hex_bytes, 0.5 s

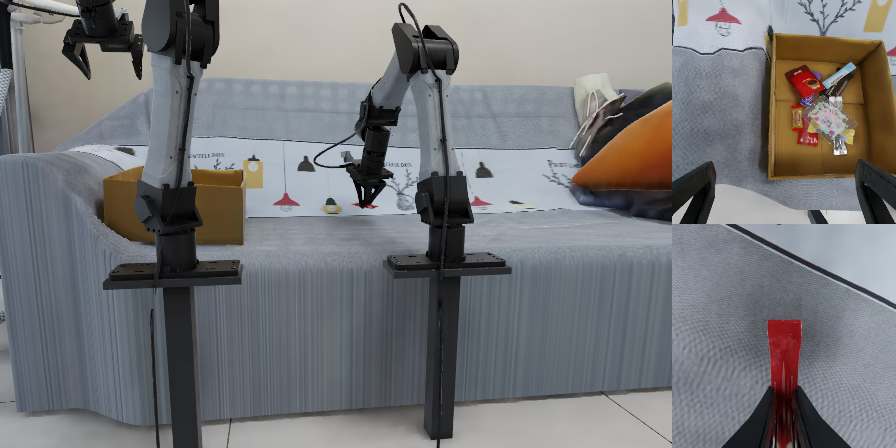R 74 166 1215, -15 95 26, 84 -2 55, 13. L -434 -122 969, -11 77 63, 98 -2 19, 90. Camera 226, 0 18 98, 100 0 0

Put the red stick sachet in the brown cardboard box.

9BA3F95C489186A698EB4800800800800800800151
